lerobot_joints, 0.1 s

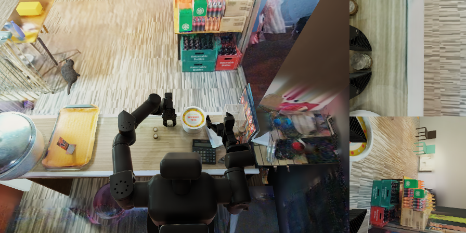R joints 2 -8 -13 -159 -20 78 2, 474 -236 207, 95 13 -28, 13 -99 0, 105. L joints -86 13 -95 -50 163 51 72, 520 48 17, 0 0 -100, 0 -100 0, 35. Camera -173 21 1274, 51 -1 -86, -4 -100 -2
{"right_j1.pos": 2.1, "right_j2.pos": -7.8, "right_j3.pos": -12.8, "right_j4.pos": -158.9, "right_j5.pos": -20.0, "right_j6.pos": 78.3, "right_j7.pos": 1.9, "right_grip.pos": 100, "left_j1.pos": -85.9, "left_j2.pos": 12.7, "left_j3.pos": -95.2, "left_j4.pos": -49.7, "left_j5.pos": 163.5, "left_j6.pos": 50.9, "left_j7.pos": 72.4, "left_grip.pos": 33}

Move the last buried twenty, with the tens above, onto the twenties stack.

{"right_j1.pos": 2.1, "right_j2.pos": -7.8, "right_j3.pos": -12.8, "right_j4.pos": -158.9, "right_j5.pos": -20.0, "right_j6.pos": 78.3, "right_j7.pos": 1.9, "right_grip.pos": 100, "left_j1.pos": -85.9, "left_j2.pos": 12.9, "left_j3.pos": -95.1, "left_j4.pos": -49.7, "left_j5.pos": 163.5, "left_j6.pos": 50.9, "left_j7.pos": 72.2, "left_grip.pos": 17}
